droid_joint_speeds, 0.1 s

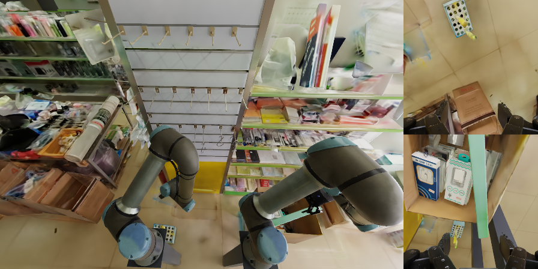R joints 15 -65 119 -117 -88 -175, 233 -602 1107, -10 45 -89, -98 -18 1, 70. L joints 51 -36 136 -164 -64 -107, 355 313 929, -4 60 -80, -88 36 32, 70. Camera -85 6 2110, 67 1 -74, 3 -100 0

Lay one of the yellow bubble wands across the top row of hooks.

[0.01, 0.53, -0.09, -0.40, -0.10, -0.14, 0.20, -0.13, 0.89, -0.41, -0.24, -0.08, -0.68, 0.20]
